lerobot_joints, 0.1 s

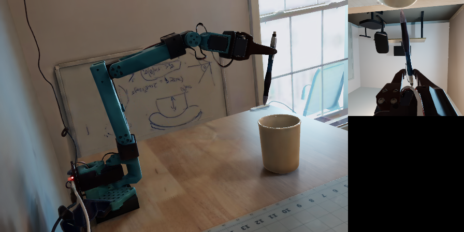R joints 11 -8 -3 28 -88, 315 -68 234, 94 -19 -30, 20 98 0, 14. Camera -60 -521 324, 33 89 -32, 91 -39 -15
{"j1.pos": 11.4, "j2.pos": -7.5, "j3.pos": -2.7, "j4.pos": 27.6, "j5.pos": -87.6, "grip.pos": 12}

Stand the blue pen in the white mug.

{"j1.pos": 12.2, "j2.pos": -6.7, "j3.pos": -1.9, "j4.pos": 23.9, "j5.pos": -88.0, "grip.pos": 0}
